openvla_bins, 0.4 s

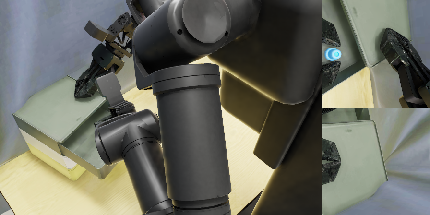R -243 -35 998, -65 75 16, -60 -62 51, 0. L -156 37 990, -37 -2 93, 85 -40 33, 29. Camera 972, 0 -64 -77

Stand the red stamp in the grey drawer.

128 128 128 128 128 128 0 137 114 101 128 131 130 82
